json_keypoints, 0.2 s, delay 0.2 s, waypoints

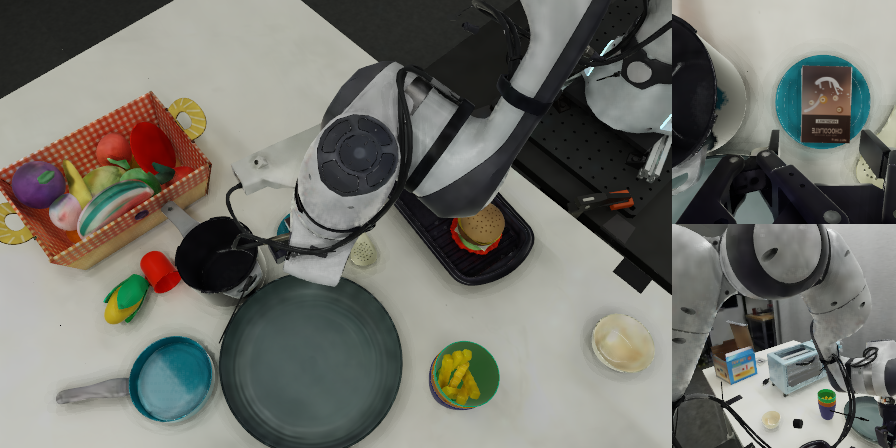R 576 -142 59, -3 -26 -96, -98 18 -2, 70. Camera 764 124 756, -30 -34 -89, -76 65 1
{"arm": {"points": [578.7, -110.2, 174.7, 619.7, -149.8, 60.0, 531.6, -134.2, 58.1]}}

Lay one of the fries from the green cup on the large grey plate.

{"arm": {"points": [570.1, -45.0, 211.9, 582.3, -78.4, 95.8, 545.9, -71.9, 96.0]}}
